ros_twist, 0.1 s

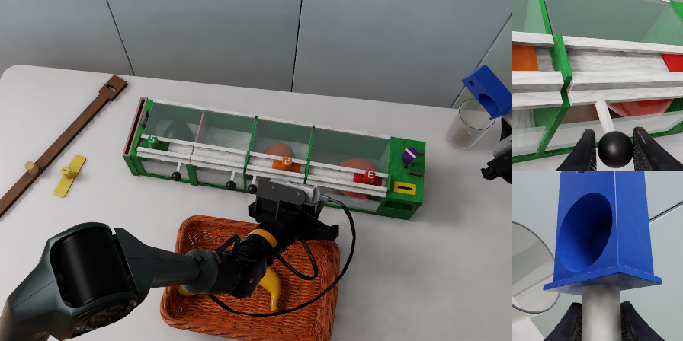R 534 -432 136, 97 13 -19, 23 -53 82, 20. L 353 -93 93, 71 -49 -50, -30 -86 42, 18. Camera 20 -35 939, 41 5 -91, 12 -99 0

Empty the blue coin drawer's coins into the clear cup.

right_twist: {linear: {x: -0.121, y: 0.056, z: -0.006}, angular: {x: 0.60, y: 0.34, z: -0.14}}
right_gripper: {position: 0.006}
left_twist: {linear: {x: 0.000, y: 0.000, z: 0.000}, angular: {x: 0.00, y: 0.00, z: 0.00}}
left_gripper: {position: 0.011}
